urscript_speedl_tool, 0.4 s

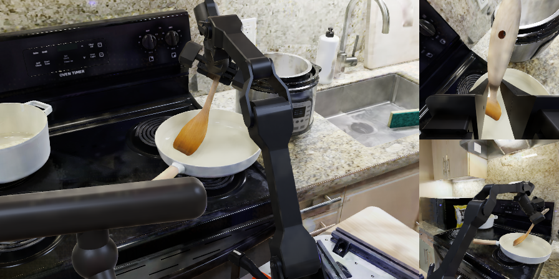R 20 492 1096, 3 75 66, 89 28 -35, 15. Camera 741, 0 53 85, 100 0 0

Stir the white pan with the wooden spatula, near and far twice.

speedl(in_tool([0.001, 0.023, 0.011, -0.05, -0.08, 0.18]), a=5)
rq_move(255)
